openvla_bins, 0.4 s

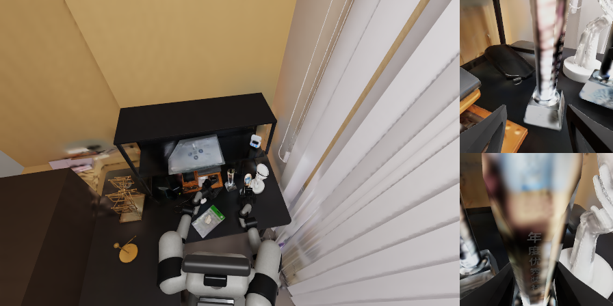R 106 221 1224, 2 -68 73, 100 2 0, 35. L -73 202 1247, 77 -39 51, 62 63 -47, 55. Camera 1199, 2 -63 -78

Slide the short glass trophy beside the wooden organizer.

126 104 154 128 128 128 0 100 135 116 128 129 128 160
